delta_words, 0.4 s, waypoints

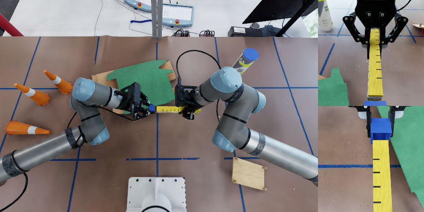R 110 665 230, -31 95 0, 0 0 100, 23. L -30 653 231, 73 68 1, 1 0 -100, 30. Camera 796, 1 94 35, 100 -1 0

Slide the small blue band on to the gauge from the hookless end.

R right 0 tipaway 0 close 22 L right 3 up 8 near 4 ccw 8 tipleft 10 close 30
